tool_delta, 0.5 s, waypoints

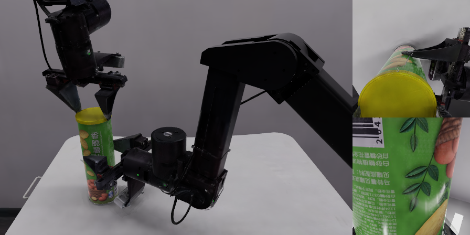R -163 325 525, -86 2 51, -51 1 -86, 65. L -168 233 525, 7 98 16, 93 -1 -36, 70. Camera 447, 0 42 91, 100 0 0

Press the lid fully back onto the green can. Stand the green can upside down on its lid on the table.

R500500500500500500460 L499500502500503500460
